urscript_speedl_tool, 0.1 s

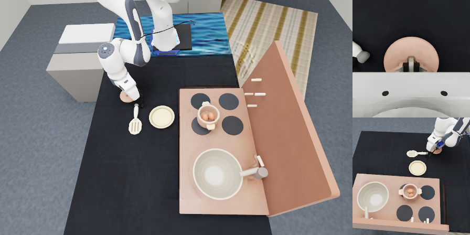R -290 737 535, 1 100 -1, -71 1 70, 8. Camera 770, -3 89 46, 100 4 0

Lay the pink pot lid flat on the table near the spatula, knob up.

speedl(in_tool([0.000, 0.000, 0.000, 0.00, 0.00, 0.00]), a=5)
rq_move(241)
